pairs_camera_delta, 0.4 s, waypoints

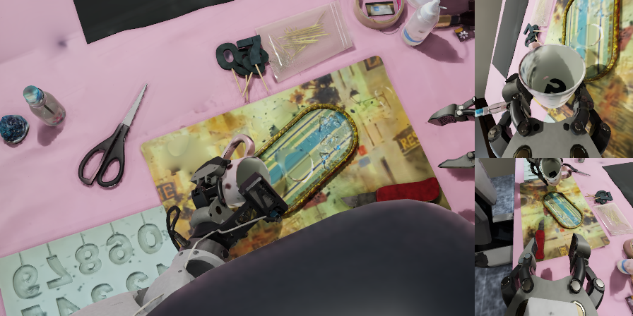R 306 -23 905, -89 23 40, -15 -96 22, 65. L -8 39 942, 23 -65 72, 61 67 41, 81. Camera 1005, 0 -22 -98

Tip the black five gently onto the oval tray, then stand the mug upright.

R: position x=+0 y=+0 z=+0 grip=-1 | L: position x=+12 y=-21 z=+5 rotation rx=+0.9 ry=-16.1 rz=+7.3 grip=-42
